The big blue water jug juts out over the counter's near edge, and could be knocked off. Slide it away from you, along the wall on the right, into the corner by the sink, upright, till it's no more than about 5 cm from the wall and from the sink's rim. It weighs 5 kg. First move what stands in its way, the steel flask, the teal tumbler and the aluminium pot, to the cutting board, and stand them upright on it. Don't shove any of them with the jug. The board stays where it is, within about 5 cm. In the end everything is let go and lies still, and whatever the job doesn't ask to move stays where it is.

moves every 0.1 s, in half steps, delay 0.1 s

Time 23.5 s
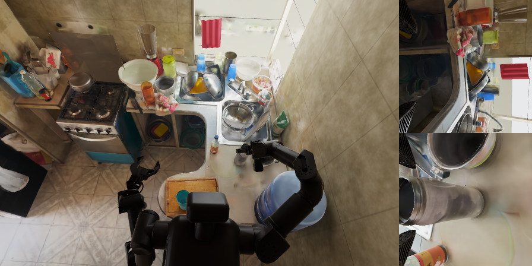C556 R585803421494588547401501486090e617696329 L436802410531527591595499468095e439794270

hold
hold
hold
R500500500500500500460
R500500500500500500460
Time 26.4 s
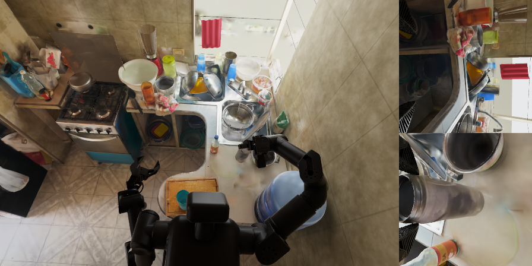C556 R584789421493588547401500485074e617689326 L436802410531527591595499468095e439794270

R429500466498488502490
R431498466500488500490
R430498468500488500490
R452500477500492500490
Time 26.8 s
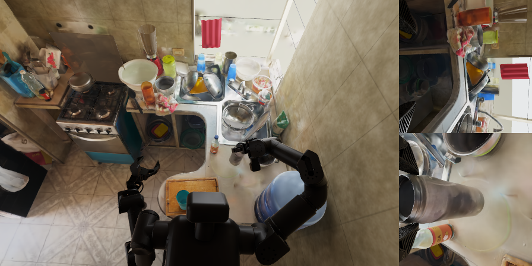C556 R569789414489588546403500478074e617688326 L436802410531527591595499468095e439794270

R457500479500492500490
R445500471500490500490
R429498464500488500490
R450500476500490500490
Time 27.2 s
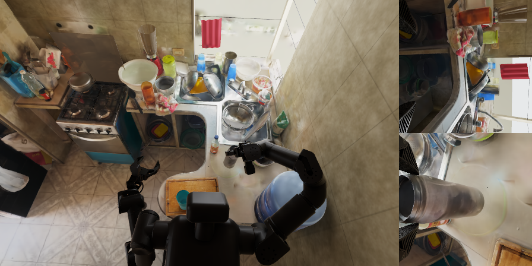C556 R561789410487588546404500473074e615687326 L436802410531527591595499468095e439794270

R452500476498490500490
R441500472498490500490
R429502464500488500490
R451504474500492500490
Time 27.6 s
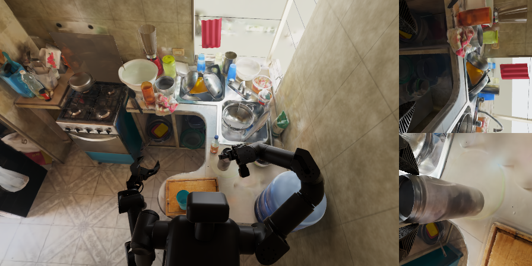C556 R549788405484588545406500467074e612685328 L436802410531527591595499468095e439794270

R451504472498490500490
R442502469500490500490
R429502462500488500490
R451504472498490500490
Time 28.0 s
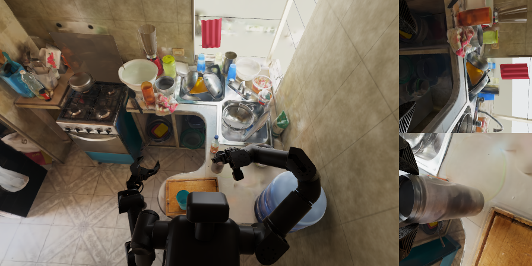C556 R538788399481588544408500461074e609684330 L436802410531527591595499468095e439794270

R451504474498490500490
R442502469500490500490
R429502462500486500490
R451504472498490500490
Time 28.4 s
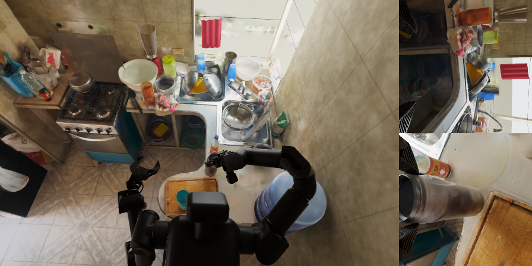C556 R527787394478588543411500454074e604683333 L436802410531527591595499468095e439794270

R451504474498490500490
R442504469500488498490
R430502462500484500490
R451504472500488500490
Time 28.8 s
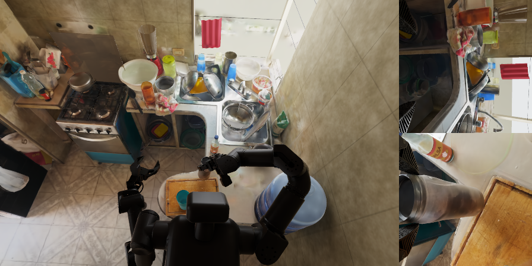C556 R516787389475588541415500448074e598682336 L436802410531527591595499468095e439794270

R453504471498488500490
R442502467498484500490
R431500464500482500490
R449502474500488500490
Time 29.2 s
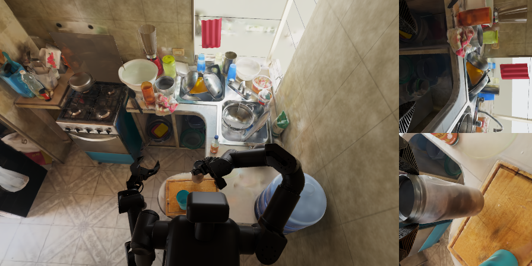C556 R505787383471588538420500440074e592682339 L436802410531527591595499468095e439794270

R449502474498486500490
R441502472498480500490
R429500464498476500490
R452502476500484500490e477516515
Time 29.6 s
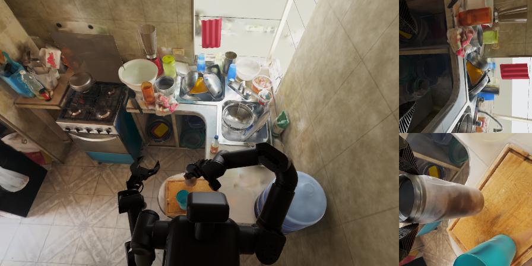C556 R493787377467588533429500429074e583682342 L436802410531527591595499468095e439794270

R450502476500480500490e479522517
R445504471498474500490
R440502468497474503490
R458516476498480500490
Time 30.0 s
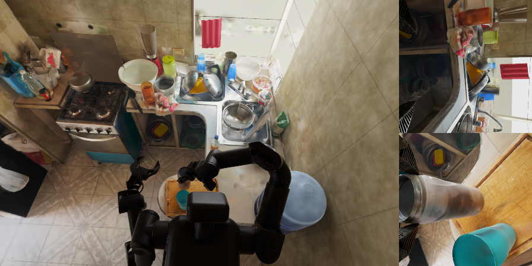C556 R484787372463588529440500420074e578684344 L436802410531527591595499468095e439794270

R472528485500486500490
R481532486498490500490e494544522
R485528487496492501490e503548522
R488518492
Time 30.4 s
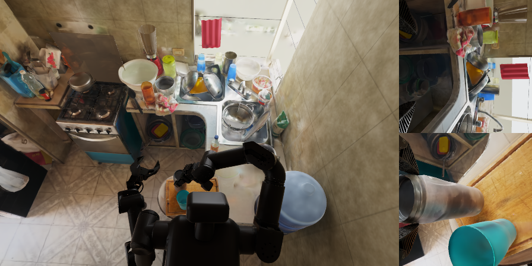C556 R478792369460588525449501414074e574688347 L436802410531527591595499468095e439794270

R493516495
R497516497
R500518498e508532510
R502520500e511538512
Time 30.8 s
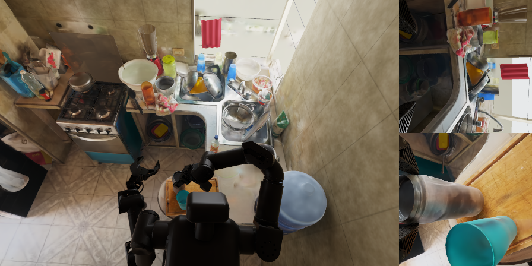C556 R477794369459588524449500414074e574692349 L436802410531527591595499468095e439794270

R500518498
R500514498
R500508500
R502506502e505514503
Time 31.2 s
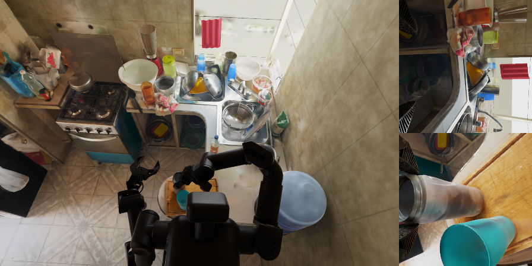C556 R477797369459588524449499414074e575697350 L436802410531527591595499468095e439794270

R502504502e505512503
hold
hold
hold
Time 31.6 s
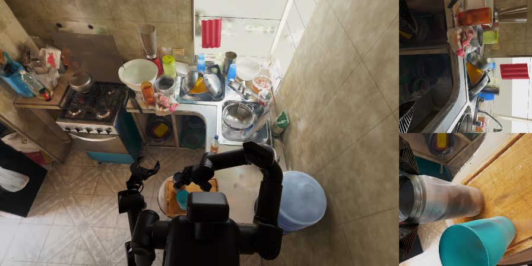C556 R477797369459588524449500414074e576698350 L436802410531527591595499468095e439794270

hold
R502500500500500500521
R502500500500500500521
R507486494500498500519
R512476491500498500510
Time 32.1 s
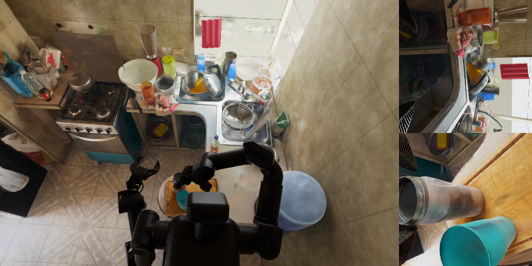C556 R477797369459588524449500414088e577698350 L436802410531527591595499468095e439794270

R521454485e533488491
R528440480e542480485
R529432482
R530434485
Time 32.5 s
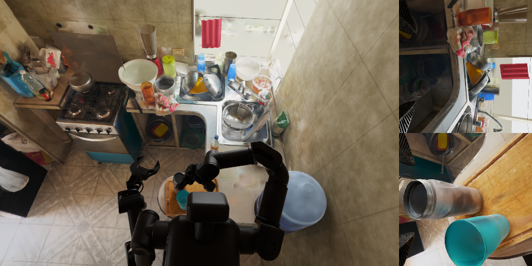C556 R482787366459588523449499414095e582695348 L436802410531527591595499468095e439794270

R519460492
R506486499
R503502497
R502502498
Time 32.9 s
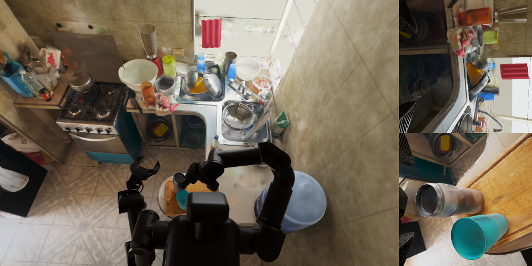C556 R484780365459588524449499414095e586690345 L436802410531527591595499468095e439794270

R501502496
R501502496
R502502498
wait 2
R502502498500502500500e498500500
R499504496494506501500e500498500
R499504494489512504500e502498500
R495504497483518508500e503498497
R495504497478522511500e507498496
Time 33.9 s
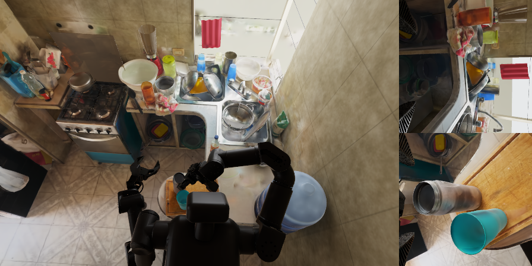C556 R484781363459589521445494417095e587690345 L436802410531527591595499468095e439794270

R495504505476528511500e509496496
R497502513472536514500e511496496
R497500523471542516500e513496493
R502500538471548516500e513496493
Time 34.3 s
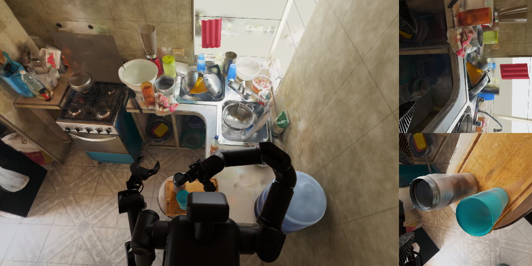C556 R483782363454588513429473434095e588689344 L436802410531527591595499468095e439794270

R505502554471554516500e513496493
R515504570473560516500e515494493
R529506588475566516500e516494490
R546510601477570515500e518494490
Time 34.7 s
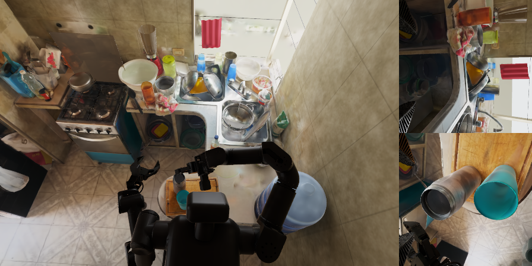C556 R485783376449585515414452481095e591688343 L436802410531527591595499468095e439794270

R567516612479574515500e520494490
R591524618482576512500e520494490
R616530620485578507500e518494488
R637534614486580503500e518494488
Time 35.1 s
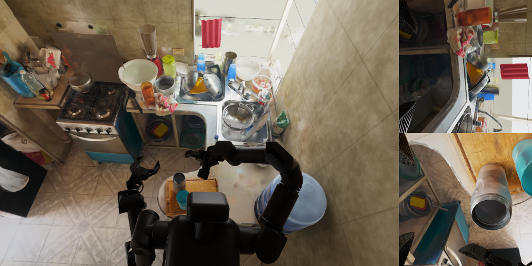C556 R499787396452583528421446529095e594687341 L436802410531527591595499468095e439794270

R659538603488582501500e518494488
R675542583489580496500e520496488
R691542563491578494500e520496488
R697540540492576491500e518494488
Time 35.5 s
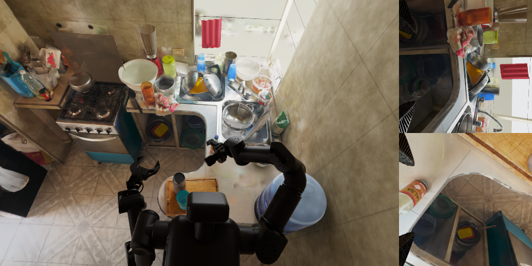C556 R536797415477588542457452576095e598686339 L436802410531527591595499468095e439794270

R698538517491572488500e518494488
R689532494489566488500e516496488
R679526478491562486500e516496488
R666522464491556486500e514496489
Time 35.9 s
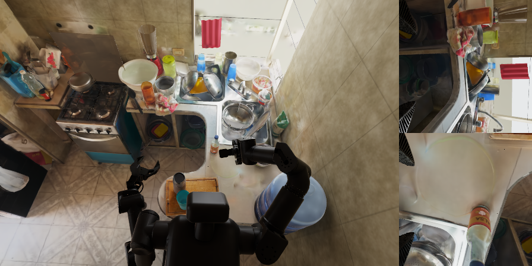C556 R571804415502592540490461591095e601685337 L436802410531527591595499468095e439794270

R641518453491548488500e512498491
R626512450491544488500e512498491
R602506452492536490500e511498494
R581502458494528491500e509498494
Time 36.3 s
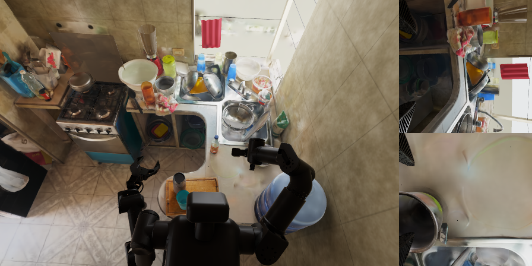C556 R598808405522593528519468593095e603685335 L436802410531527591595499468095e439794270

R559500469496522493500e505500497
R535500482499512494500e504500499
R516500497e502500500
R506500499
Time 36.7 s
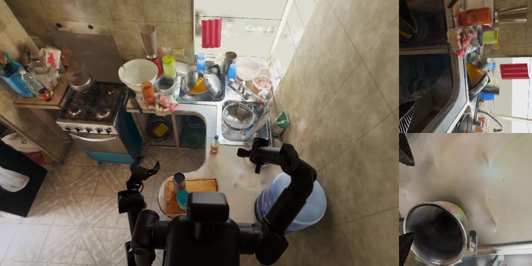C556 R608808399530593522529469591095e604685334 L436802410531527591595499468095e439794270

hold
hold
hold
hold
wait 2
